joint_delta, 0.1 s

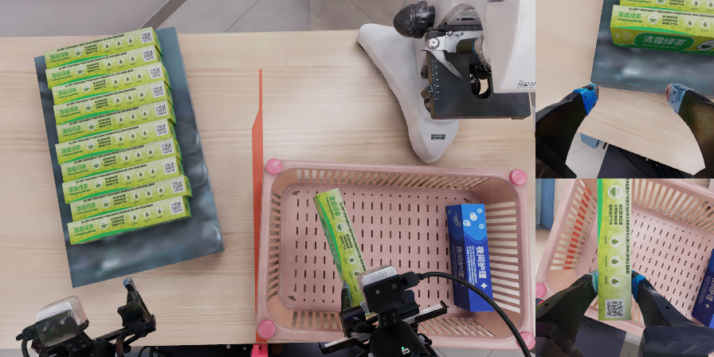R joints -27 38 -10 125 27 -13 -52, 208 -148 151, 52 17 -84, 28 -96 -2, 27. L joints 39 -14 -3 118 -17 22 31, 204 235 127, 67 23 -70, 32 -95 -1, 79. Camera 292 -18 714, 13 -1 -99, -3 -100 0

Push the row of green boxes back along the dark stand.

R548502455493496538488473 L573518465505470484434501
